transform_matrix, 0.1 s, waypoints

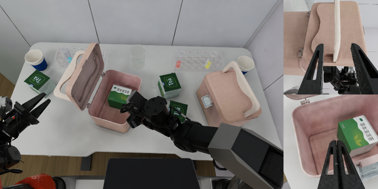R 265 58 159, 51 75 -42, 83 -56 0, 0. L 264 317 212, 82 -57 -6, 5 -4 100, 35. Camera 2 9 776, 46 -1 -89, 1 -100 2
right matrix: 0.237 0.827 0.510 0.265 0.344 -0.563 0.752 0.058 0.909 -0.003 -0.417 0.159; gripper: 0.000
left matrix: 0.573 0.045 0.818 0.264 0.819 -0.043 -0.572 0.317 0.009 0.998 -0.062 0.212; gripper: 0.035

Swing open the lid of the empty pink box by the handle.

right matrix: 0.235 0.828 0.510 0.264 0.341 -0.561 0.754 0.056 0.910 -0.003 -0.414 0.160
left matrix: 0.577 0.035 0.816 0.263 0.817 -0.051 -0.575 0.317 0.022 0.998 -0.058 0.214; gripper: 0.036
